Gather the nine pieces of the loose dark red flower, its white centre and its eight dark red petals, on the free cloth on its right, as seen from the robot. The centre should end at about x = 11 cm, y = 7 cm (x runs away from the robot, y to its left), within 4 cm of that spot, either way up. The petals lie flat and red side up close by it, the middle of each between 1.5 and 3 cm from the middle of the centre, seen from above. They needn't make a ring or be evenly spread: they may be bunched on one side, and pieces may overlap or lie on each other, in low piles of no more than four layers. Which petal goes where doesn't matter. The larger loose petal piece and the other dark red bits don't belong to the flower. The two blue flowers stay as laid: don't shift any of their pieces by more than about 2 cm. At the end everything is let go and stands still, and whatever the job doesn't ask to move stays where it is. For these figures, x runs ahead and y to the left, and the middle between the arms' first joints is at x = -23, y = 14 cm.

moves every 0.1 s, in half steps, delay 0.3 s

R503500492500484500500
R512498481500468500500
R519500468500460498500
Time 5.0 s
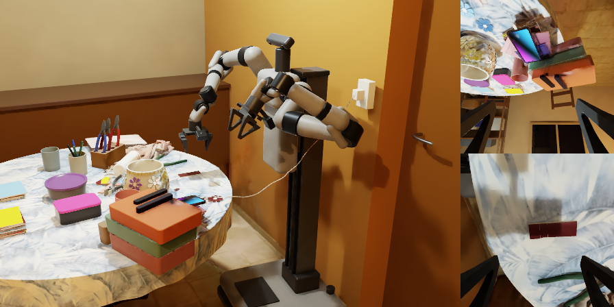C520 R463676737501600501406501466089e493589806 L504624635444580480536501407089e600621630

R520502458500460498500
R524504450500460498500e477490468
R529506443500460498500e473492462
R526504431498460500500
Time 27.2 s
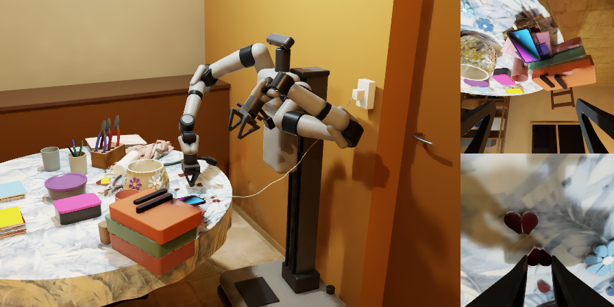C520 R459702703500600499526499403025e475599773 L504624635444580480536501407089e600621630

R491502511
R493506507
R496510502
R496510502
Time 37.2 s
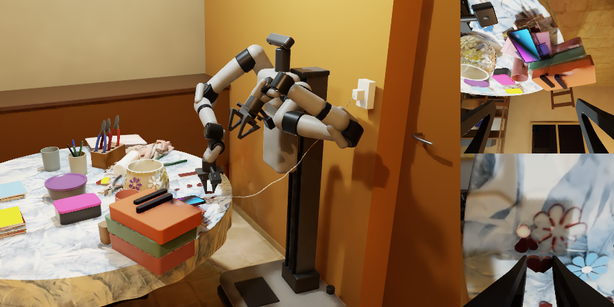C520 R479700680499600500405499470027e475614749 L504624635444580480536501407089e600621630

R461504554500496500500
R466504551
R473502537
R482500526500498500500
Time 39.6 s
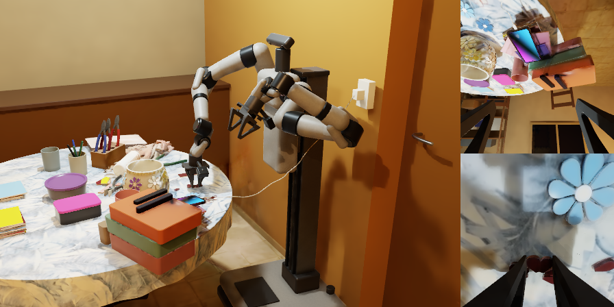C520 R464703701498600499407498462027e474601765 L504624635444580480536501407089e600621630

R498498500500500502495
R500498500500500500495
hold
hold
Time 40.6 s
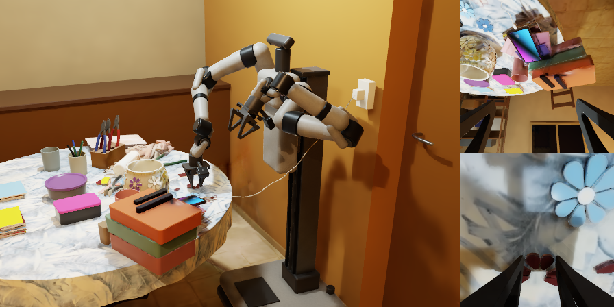C520 R465703701499600500408499462035e474601764 L504624635444580480536501407089e600621630

R556492435498508498500
R552500447498506496500
R544502452498506498500
R536504457500506500500
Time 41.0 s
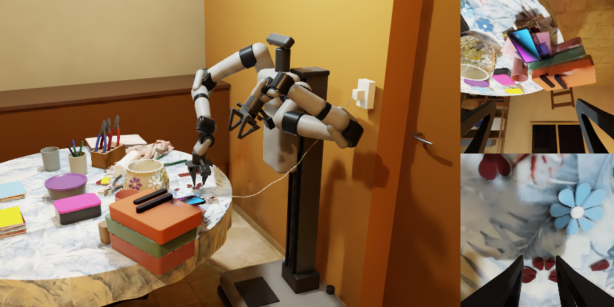C520 R469699695497600501405498468035e473604761 L504624635444580480536501407089e600621630

R538506458500506498500
R529504465498506498500
R516502480e502504480
R513502485500504500500e500496480
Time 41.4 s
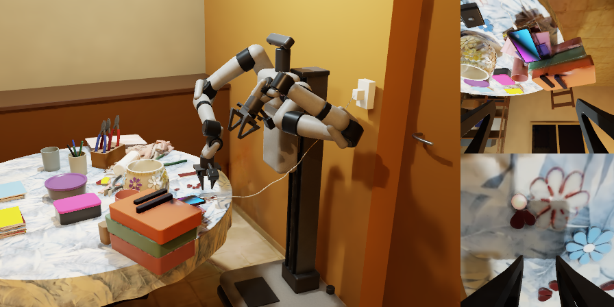C520 R478700686498600500404498472035e474612754 L504624635444580480536501407089e600621630

R507502483500504502500
R510500479
R511500485500504500500
R509502489
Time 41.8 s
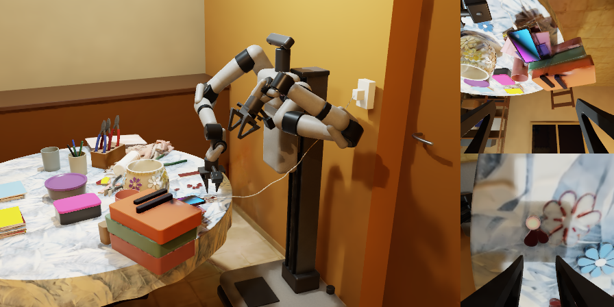C520 R482701683499600500403499475035e475616750 L504624635444580480536501407089e600621630

R507500487498506500500e501494486
R507500491e499484486
R497502494
R493504495
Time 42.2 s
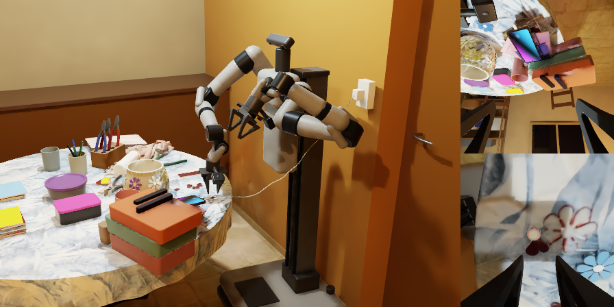C520 R484701680499600500403499477035e476618748 L504624635444580480536501407089e600621630

R498508498
R498504496
R497502494e499490492
R500500496e499490492
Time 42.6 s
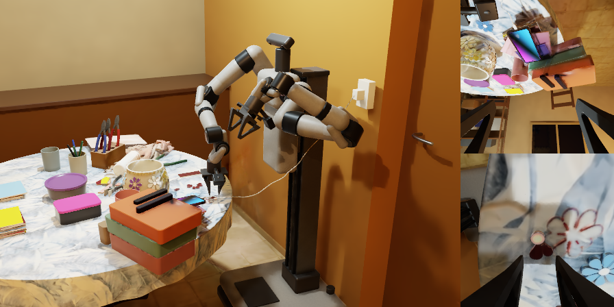C520 R484702680499600500402499479035e476617747 L504624635444580480536501407089e600621630

hold
R497496494
R499498494
R500498496
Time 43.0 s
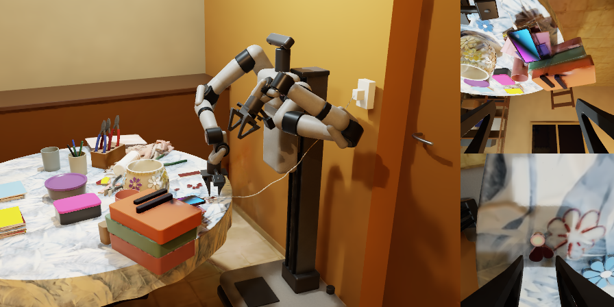C520 R484703680499600500402499478035e476616746 L504624635444580480536501407089e600621630

hold
hold
hold
R498504500
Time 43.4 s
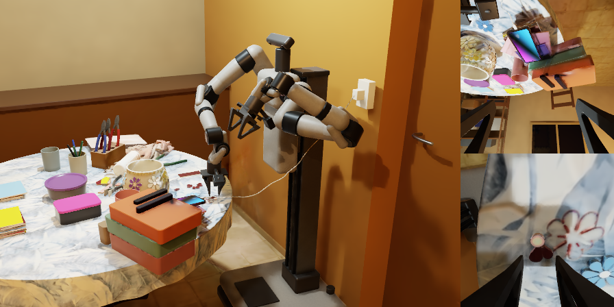C520 R484702680499600500402499478035e476616746 L504624635444580480536501407089e600621630

R496508500
R498510500
R502510500
R504510500e501490490
R504510502e499488490
R502504502
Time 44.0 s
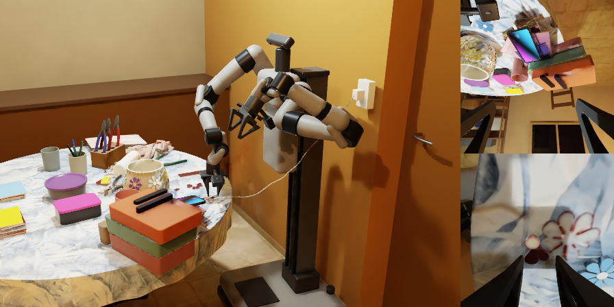C520 R483703679498600500402498479035e476615746 L504624635444580480536501407089e600621630

hold
R502502502502498498495
R502502502502498498495
R500502502502500500492
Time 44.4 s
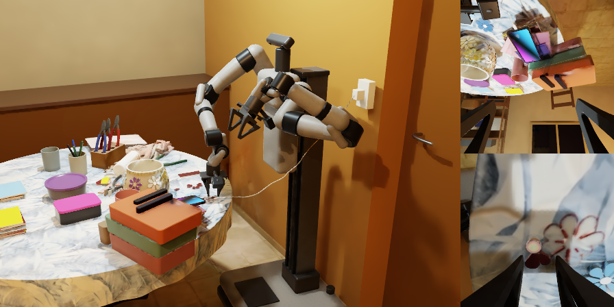C520 R483705679498600499402498479035e476614744 L504624635444580480536501407089e600621630

R500500500500500500492
R500500502500500500492
R502500502500500500492
R502502502500500500495
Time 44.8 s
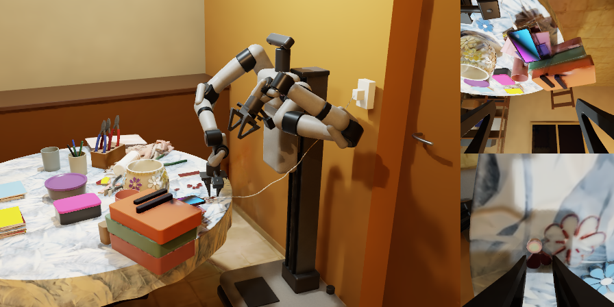C520 R483705679499600500402499478026e476614744 L504624635444580480536501407089e600621630

R500500500500500500495
R500488500500500498506
R500476500
R500478500
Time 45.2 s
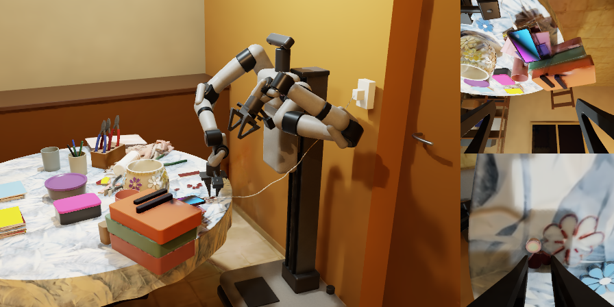C520 R483705679499600500402499478024e476614744 L504624635444580480536501407089e600621630

R494484501
R494494505
R494494503
R496496502
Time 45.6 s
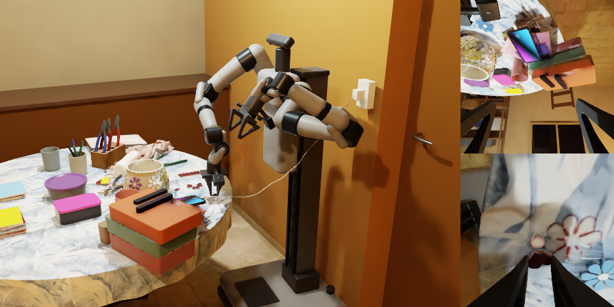C520 R484702679500600499403500478024e475613744 L504624635444580480536501407089e600621630

R496496500
R496496500
R496496500
R496498500
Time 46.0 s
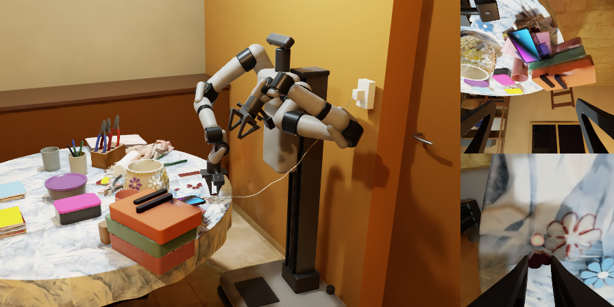C520 R484702679500600499403500478024e475612745 L504624635444580480536501407089e600621630

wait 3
R489496517
R479494532
R467496553
R459500562
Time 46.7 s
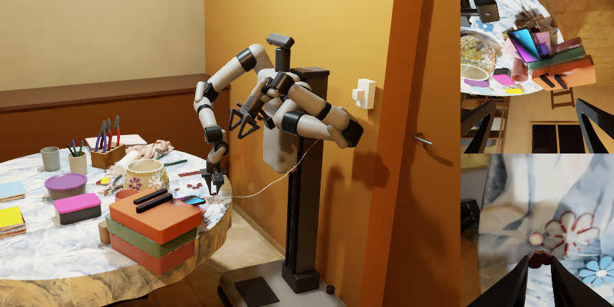C520 R484701679500600500402500478024e475611746 L504624635444580480536501407089e600621630

R470502551
R468502549
R471504553
R465506561
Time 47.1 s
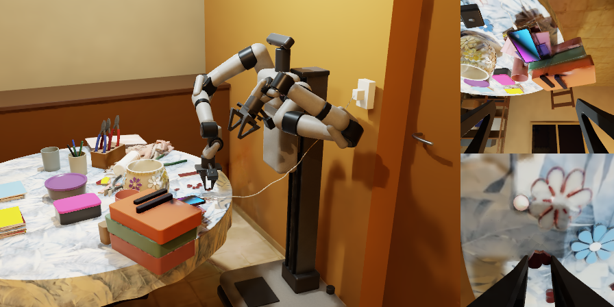C520 R477700689499600500402499479024e473606753 L504624635444580480536501407089e600621630

R459508564
R465506557
R472506551
R481506536
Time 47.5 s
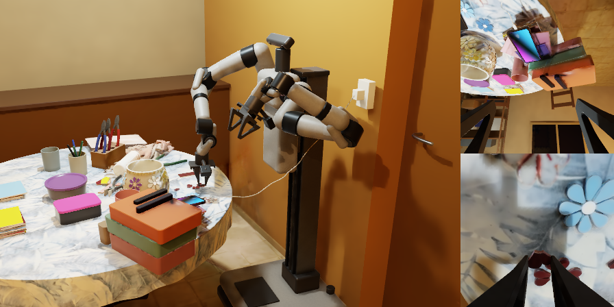C520 R470700699499600500402499479024e473600761 L504624635444580480536501407089e600621630

R486506527
R490506525
R488506527
R490506521
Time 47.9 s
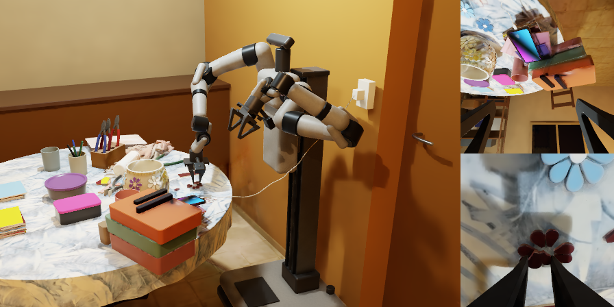C520 R464701708499600500402499479024e474596767 L504624635444580480536501407089e600621630

R493506515
R497506512
R497506514
R497506512
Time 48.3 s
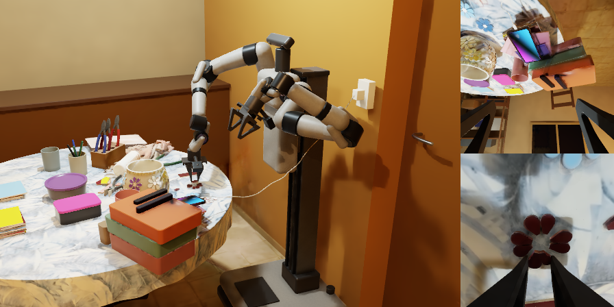C520 R462701712499600500402499479024e475594769 L504624635444580480536501407089e600621630

R499508506
R502512504
R504512502
R506512501
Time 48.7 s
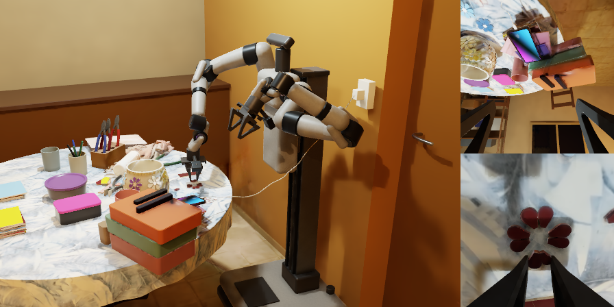C520 R461702713499600500402499479024e475594770 L504624635444580480536501407089e600621630

R506512501
R508512501
R508510501
R510508499
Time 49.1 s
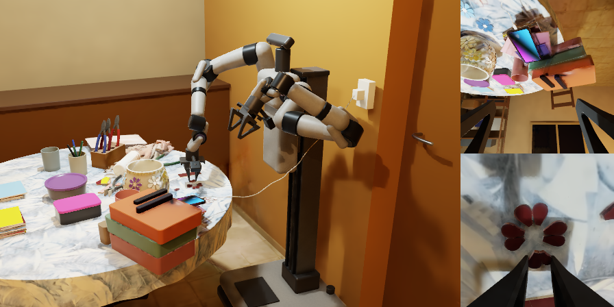C520 R460702714498600500402498479024e475594770 L504624635444580480536501407089e600621630

R508508499
R506506499
R504504500500498500514
hold
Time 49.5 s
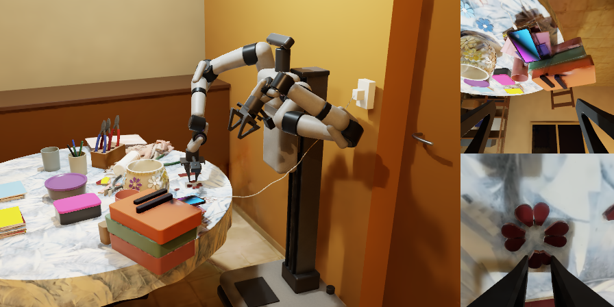C520 R460703714498600500402498479024e475594770 L504624635444580480536501407089e600621630

R502500498
R502498498500500500495
R500498498500500500495
hold
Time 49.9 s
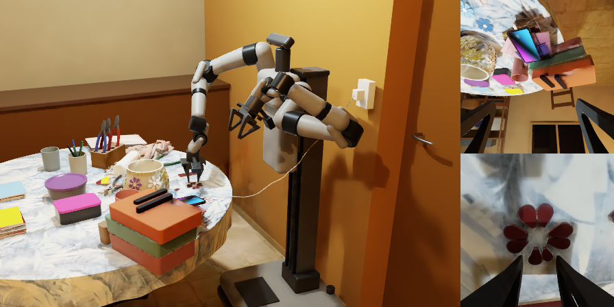C520 R461703714499600500402499478036e475594770 L504624635444580480536501407089e600621630

hold
hold
R500490500
R500480500
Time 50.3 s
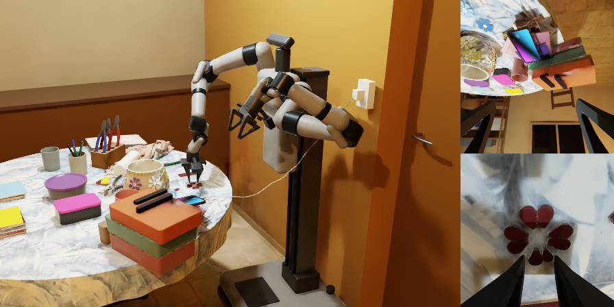C520 R461703714499600500402499478031e475594770 L504624635444580480536501407089e600621630

R509480485500500500494
R514482473502502502494
R526486452
R538488430
R536496449
R534500453
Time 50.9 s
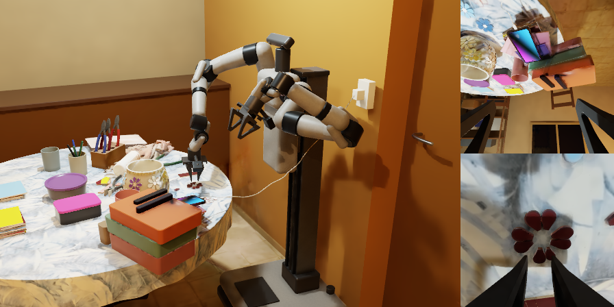C520 R463700711498600501402499479025e475594768 L504624635444580480536501407089e600621630

R533498447
R539498436
R541502436
R539506440
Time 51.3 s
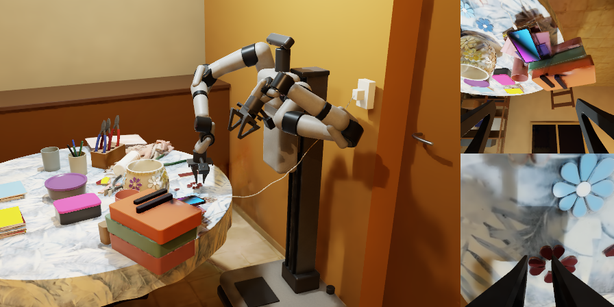C520 R470699700498600501402498478025e474599761 L504624635444580480536501407089e600621630

R537506443
R535504447
R528504455
R525504462
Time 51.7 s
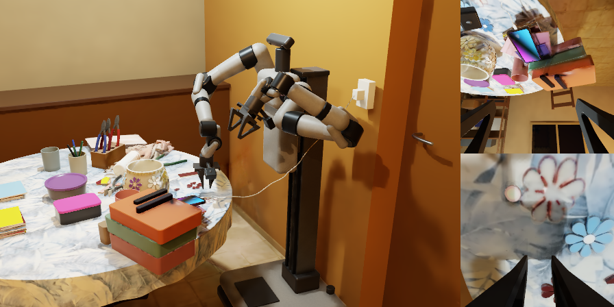C520 R477699688498600500402498478025e474606752 L504624635444580480536501407089e600621630

R520504472
R511502483
R507502487
R505502488
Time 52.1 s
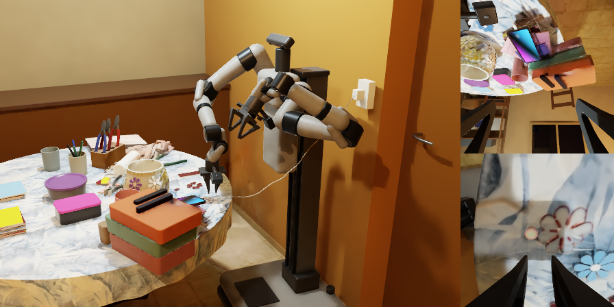C520 R483700679499600500403499478025e475611745 L504624635444580480536501407089e600621630

R507500487e502492482
R507500487e502488482
R501500488
R499498490
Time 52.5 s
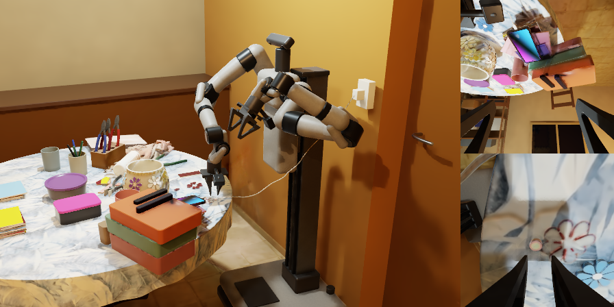C520 R485701676499600500402499478025e476613742 L504624635444580480536501407089e600621630

R500504496
R498508500
R496510502
R498508502e500490496
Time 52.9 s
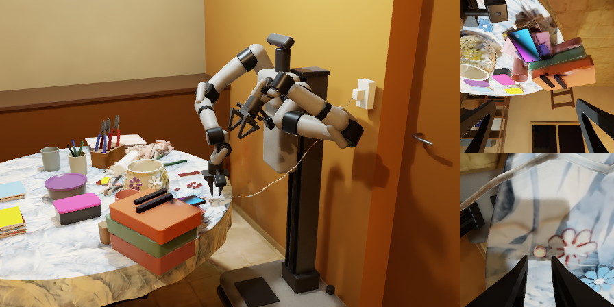C520 R486701674499600500402499478025e476612739 L504624635444580480536501407089e600621630

R500504500e500490496
hold
R494498499
R496498498
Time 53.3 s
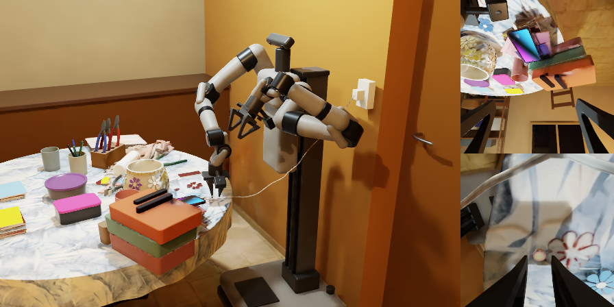C520 R486702675499600501402499478025e477612739 L504624635444580480536501407089e600621630

R496498498
hold
hold
hold
hold
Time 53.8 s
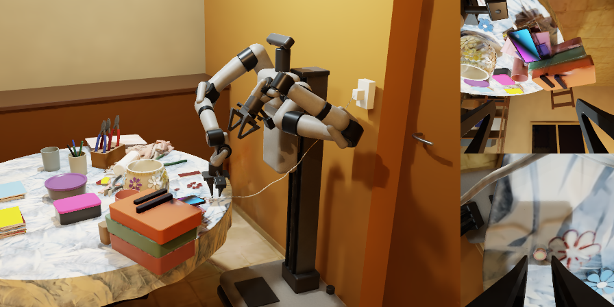C520 R486702675499600501402499478025e477611738 L504624635444580480536501407089e600621630

hold
R502504500
R502508500
R502510500
R502512502
R504512502
R506514503
R507512505
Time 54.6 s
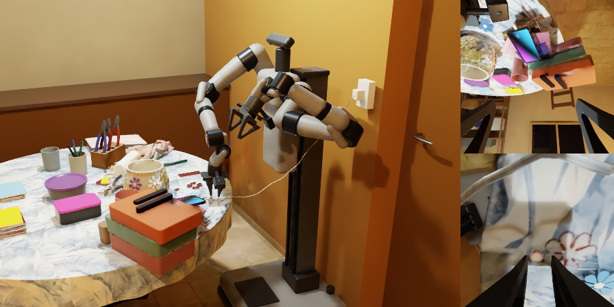C520 R485703674498600500402498479025e477611738 L504624635444580480536501407089e600621630

R507508505
R507506505500498498495
R505506506500498498495
R503506506500498500492
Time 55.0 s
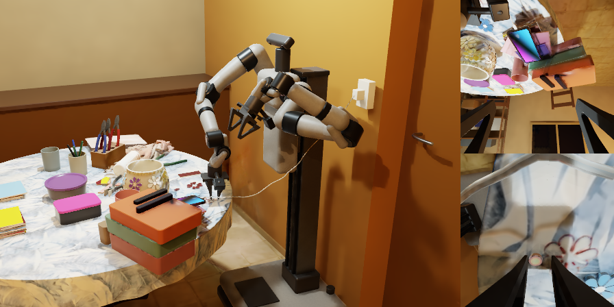C520 R485704674498600500402498479025e477612738 L504624635444580480536501407089e600621630

R502502504500500500492
R502502504500500500492
R500502504500500500494
R500502502500500500495
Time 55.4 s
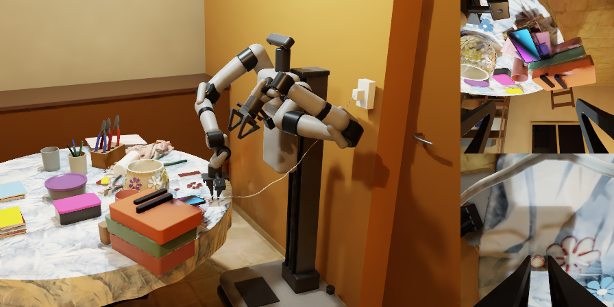C520 R485704674499600500402499478016e477612738 L504624635444580480536501407089e600621630

R500502502500500500495
R502502502500500500506
R500490502
R500478502
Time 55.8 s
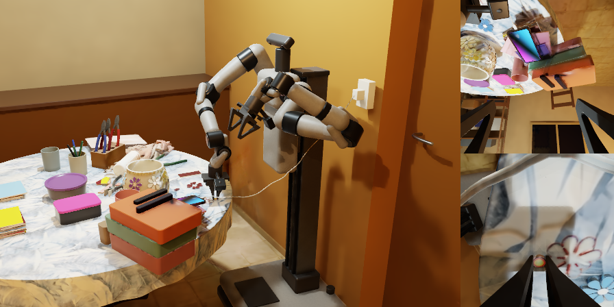C520 R486704674499600500402499478013e477612738 L504624635444580480536501407089e600621630

R498476498
R494480497
R492486497e499482494
R494490499e499484494
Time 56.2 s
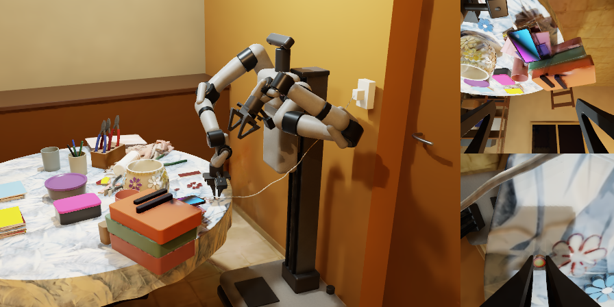C520 R487703675500600499403500478013e477612739 L504624635444580480536501407089e600621630

R492492497
R493496495
R494496497
R496496496
